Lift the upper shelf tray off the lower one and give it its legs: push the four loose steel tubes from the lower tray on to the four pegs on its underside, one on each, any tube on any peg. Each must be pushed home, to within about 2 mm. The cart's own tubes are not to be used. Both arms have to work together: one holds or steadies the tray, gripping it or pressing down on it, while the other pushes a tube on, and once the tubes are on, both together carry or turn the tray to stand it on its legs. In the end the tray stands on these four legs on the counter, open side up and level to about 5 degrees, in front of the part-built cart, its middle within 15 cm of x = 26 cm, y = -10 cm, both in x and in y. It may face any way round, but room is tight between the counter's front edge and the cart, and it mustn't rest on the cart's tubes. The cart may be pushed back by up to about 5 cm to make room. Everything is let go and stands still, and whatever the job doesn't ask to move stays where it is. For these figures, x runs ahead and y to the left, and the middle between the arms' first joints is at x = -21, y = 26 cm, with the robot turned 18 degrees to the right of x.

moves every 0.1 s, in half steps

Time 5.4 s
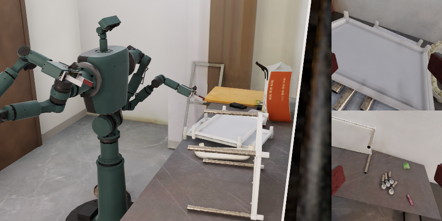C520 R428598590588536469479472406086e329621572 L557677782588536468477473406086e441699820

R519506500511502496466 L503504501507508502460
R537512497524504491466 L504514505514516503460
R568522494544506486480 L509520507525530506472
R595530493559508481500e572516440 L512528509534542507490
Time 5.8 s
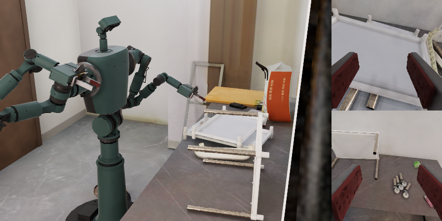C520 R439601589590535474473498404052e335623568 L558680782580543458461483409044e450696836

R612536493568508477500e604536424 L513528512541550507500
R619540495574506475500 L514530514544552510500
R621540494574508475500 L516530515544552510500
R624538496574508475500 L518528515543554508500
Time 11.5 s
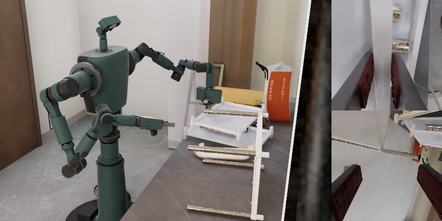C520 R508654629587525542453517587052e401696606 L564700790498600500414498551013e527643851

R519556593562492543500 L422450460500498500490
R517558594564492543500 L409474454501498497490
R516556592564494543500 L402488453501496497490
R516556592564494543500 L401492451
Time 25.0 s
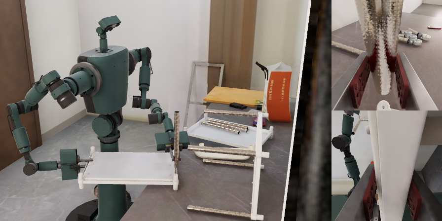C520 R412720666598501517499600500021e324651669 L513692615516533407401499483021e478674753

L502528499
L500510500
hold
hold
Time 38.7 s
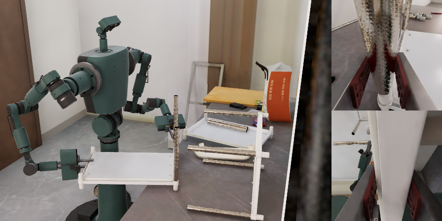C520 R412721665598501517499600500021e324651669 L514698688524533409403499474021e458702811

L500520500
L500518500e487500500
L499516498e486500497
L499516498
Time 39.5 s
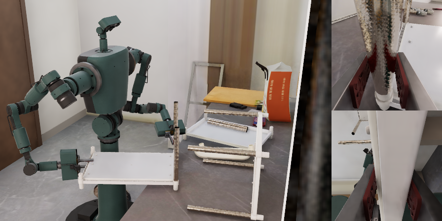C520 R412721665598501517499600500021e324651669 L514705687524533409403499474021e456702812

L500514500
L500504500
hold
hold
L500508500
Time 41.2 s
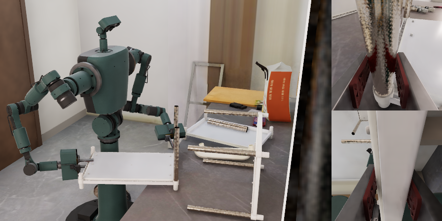C520 R412720666598501517499600500021e324651669 L514710687524532408403499474021e456702813

hold
L500500500500500500527
L500500500500500500527
L500500500500500500515
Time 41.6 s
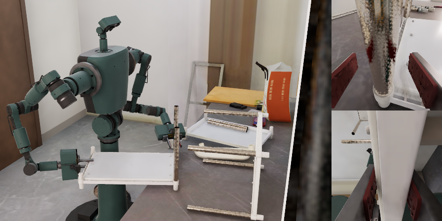C520 R412720666598501517499600500021e324651669 L514710687524532408403499474047e456702813

hold
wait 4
L493492517
L490482536
L488466568506498504500
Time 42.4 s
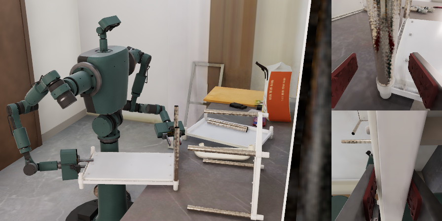C520 R412720666598501517499600500021e325651669 L513707693525533409404499474047e456702816

L489452593512496509500
R511500500 L513448600530486523500
R522502501499504498490 L536448600547478536500
R542504504499508498490 L555442593552474539500
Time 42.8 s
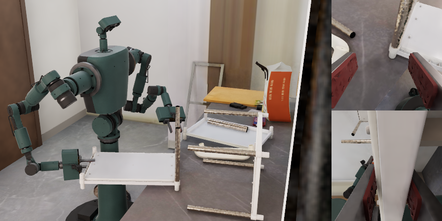C520 R415721666599501515499600500021e326652671 L517698713524560424408488462047e462701811

R560504508499510498490 L560448589555474540500
R571506508499510498490 L573458595554476538488e663442379
R576506509499512498490 L581468600551478535488
R580506509499512498490 L581488607543480531500
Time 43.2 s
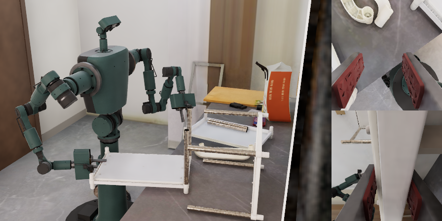C520 R430722668600500507500600499021e333656676 L531693735513590458422483440035e492691791

R580506509501512497490e534526517 L584500608535484526500
R582506509501512497490e535528515 L583512610532484524500
R583506511499512498490 L582514609532484524500
R584506510499512498490 L583516610532486524500
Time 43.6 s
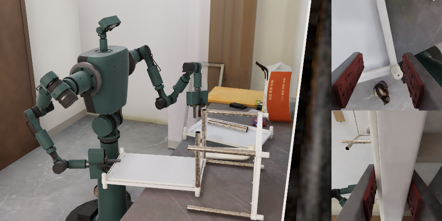C520 R447724669600498498502600499021e341661681 L549696758498598483432486428035e508680794

R584506510499512498490 L583516612532486523500
R586506509499512498490 L583516612533484522500
R586506509499512498490 L583514612534484524500
R586506509499512498490 L575516602529486521500
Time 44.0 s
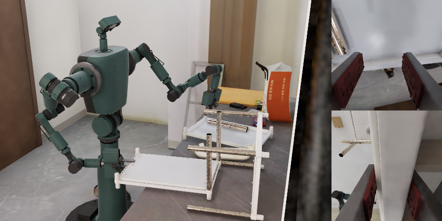C520 R465725671599497490503600498021e353667686 L565701781480598506442494419035e522668804

R588506508499512498490e560532508 L570518594526486518500
R584508510499512496490e560534502 L550528569520490514500
R578510510501510496490 L533534545513494508500
R564510507499506496490 L516532520506498504500
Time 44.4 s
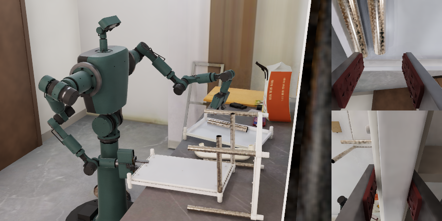C520 R482728673598495482505600498021e366674686 L575707794471594517448499415035e530658808

R553510504499504496490 L504526505
R535508502 L502512499
R522506501499502498490
R509502501
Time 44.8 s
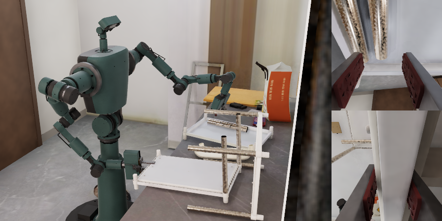C520 R489729674598493480507600497021e372677685 L575709795471594517448499415035e530658808

hold
hold
hold
L500508500
L498516501
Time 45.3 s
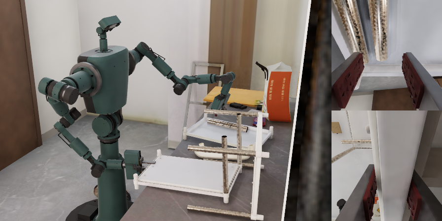C520 R489729674598493480507600497021e373677685 L575710795471594517448499415035e529658808

L498528501
L498538501
L498540501
L498540501
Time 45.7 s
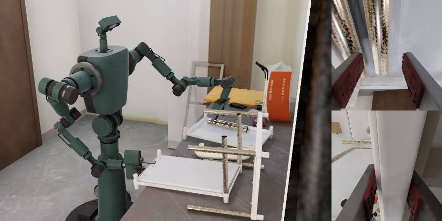C520 R489729674598493480507600497021e373677685 L575718795471594517448499415035e528660808

L500536500
L500532500
L500520500
L498512501
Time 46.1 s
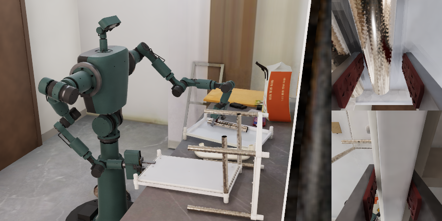C520 R489729674598493480507600497021e373677685 L575723795471594517448499415035e528661808

L498506501500500500464
L500502500500500500464
L499500498500500500479
L499500498500500500480
L500500500500500500480
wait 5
L500480500
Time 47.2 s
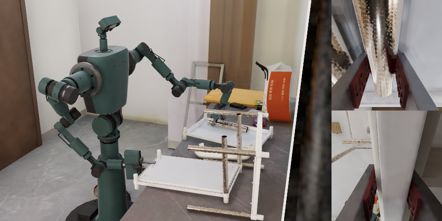C520 R489729674598493480507600497021e373677685 L575723795471594518448500415021e528661808

L500460500
L493426492497502499490
L486398484495504498490
L451414454483514495490
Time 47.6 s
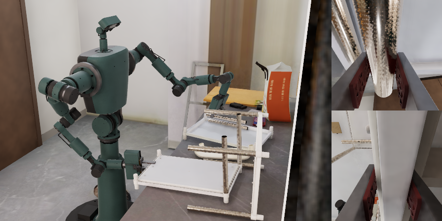C520 R489729674598493480507600497021e373677685 L572707791473595515445497417021e527662807

L420438427472522493490
L401466415468526494490
L400476411466526493490
L398482407466526493490
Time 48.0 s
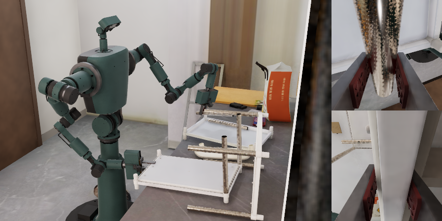C520 R489729674598493480507600497021e373677685 L552698774480598496430483431021e517674801

L398480407466526495490
L398480407466528495490
L398480407466528493490e446536468
L396478408468526493490e449534476
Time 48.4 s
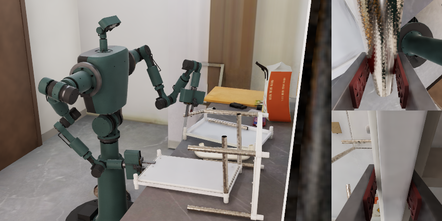C520 R489729674598493480507600497021e373677685 L531693754482595476417472452021e504683792

L397478410468528493490
L398478407466528493490
L398478407466526493490
L401480404466526493490e455524493
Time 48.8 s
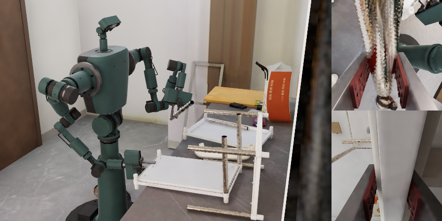C520 R489729674598493480507600497021e373677685 L510688734480588456408468478021e493688785

L404482401466528493490e457522499
L415490395468528493490
L426492384468526493490
L437500378468524494490
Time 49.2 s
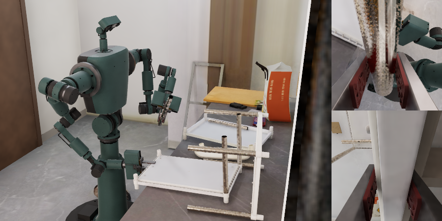C520 R489729674598493480507600497021e373677685 L493686710474576440404471505021e484692783

L445504373470524494490
L450506373470524494490
L452506373470524494490
L452506373470522494490
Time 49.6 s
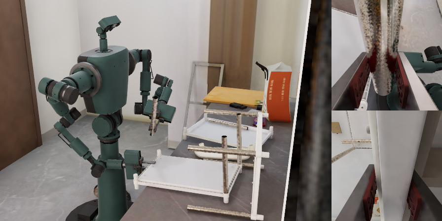C520 R489729674598493480507600497021e373677685 L482687683466563430406480528021e478692778

L452504373470522494490
L452504373471524496490
L452502373469524496490
L454502372468522494490e484466438
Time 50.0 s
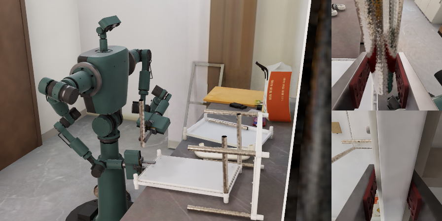C520 R489729674598493480507600497021e373677685 L471689656455548424412493548021e476688769

L454504372470522494490e489456428
L458516383473520495490
L463530398475518496490
L479546442487510498490
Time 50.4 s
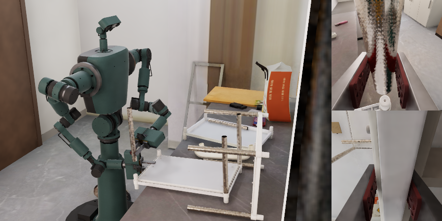C520 R489729674598493480507600497021e373677685 L463695634446536424420507560021e475679757

L494554479
L500546494
L499528498
L500512500
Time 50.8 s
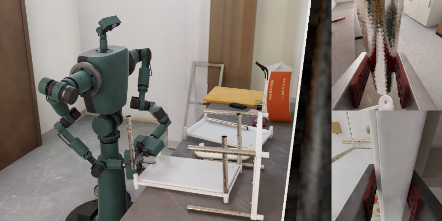C520 R489729674598493480507600497021e373677685 L463703632446535424420507560021e475678756

hold
hold
hold
L503502508500502500506
L507506514
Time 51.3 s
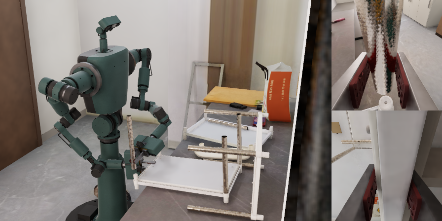C520 R489729674598493480507600497021e373677685 L463703632445535424421508560021e475678756

L507510514
L507514512
L505516507
L501518504
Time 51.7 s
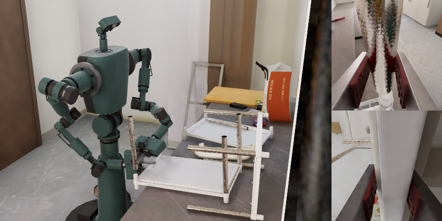C520 R489729674598493480507600497021e373677685 L464705634445535424421508561021e476679757

L500516500
L502516499
L499516498
L499514496
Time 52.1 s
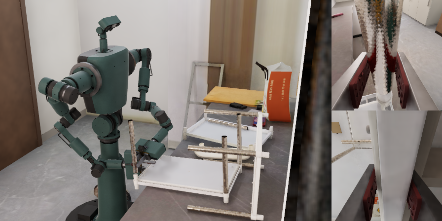C520 R489729674598493480507600497021e373677685 L464709635445535424421508561021e476679757

L499514496
L499514496
L501520496
L501526497
